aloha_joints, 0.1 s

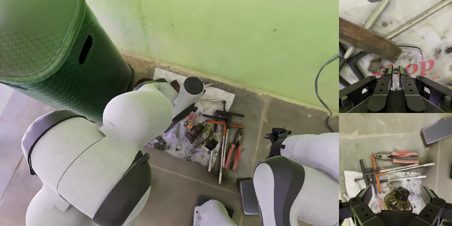R joints -1 -41 1 -153 0 113 45, 335 -228 335, 3 0 -100, -100 0 -3, 85. L joints -7 16 -10 -141 11 157 -56, 464 80 66, 3 2 -100, -26 -96 -2, 10. Camera 231 80 921, 20 7 -98, 34 -94 0
[-0.122, 0.283, -0.174, -2.453, 0.191, 2.746, -0.984, 0.11, -0.010, -0.724, 0.018, -2.665, 0.007, 1.969, 0.779, 1.00]

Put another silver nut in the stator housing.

[-0.081, 0.235, -0.215, -2.490, 0.118, 2.716, -0.918, 0.00, -0.010, -0.724, 0.018, -2.665, 0.007, 1.969, 0.779, 1.00]
